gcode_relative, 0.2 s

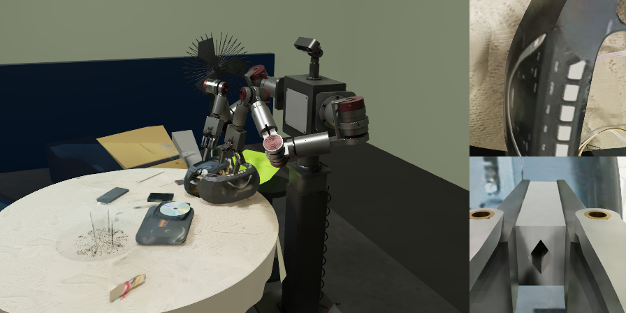R 411 -187 155, 33 19 -92, 51 -86 1, 0. L 377 54 184, 14 -21 -97, 37 -90 25, 82. Camera 930 1682 870, -32 -88 -34, -94 34 0

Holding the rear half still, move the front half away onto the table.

T2 G91 G1 X-34.0 Y-24.1 Z-3.7 A6.4 B4.5 C-3.2 S82.6
